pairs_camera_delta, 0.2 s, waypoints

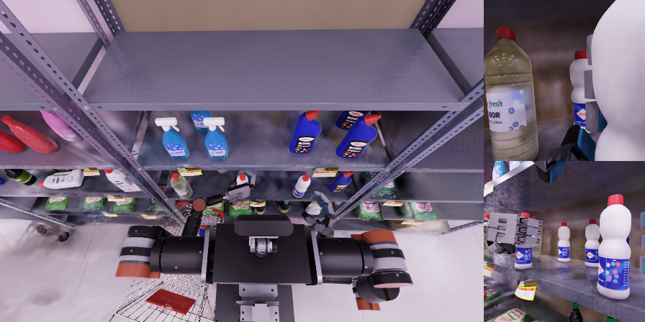R 330 243 1091, -84 -49 25, -45 36 -82, 121, tips -102 -40 148, -150 -182 138, -123 -202 135, -93 -218 133. L -13 89 1251, -25 -80 55, 85 -45 -27, 3, tips -97 78 126, -80 84 111, -53 97 105, -30 114 102. Camera 1227, -2 -50 -86

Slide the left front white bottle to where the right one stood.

R: position x=+0 y=+0 z=-1 rotation rx=-0.1 ry=+0.1 rz=+0.1 grip=+1 thumb thumb_x=+0 thumb_y=+0 thumb_z=+0 index index_x=-1 index_y=-1 index_z=+0 middle middle_x=+0 middle_y=-1 middle_z=+0 ring ring_x=-1 ring_y=-1 ring_z=+0 | L: position x=+0 y=-4 z=-7 rotation rx=+0.4 ry=-0.1 rz=+0.3 grip=-3 thumb thumb_x=+0 thumb_y=+0 thumb_z=+0 middle middle_x=+0 middle_y=+0 middle_z=+0 ring ring_x=+0 ring_y=+0 ring_z=+0
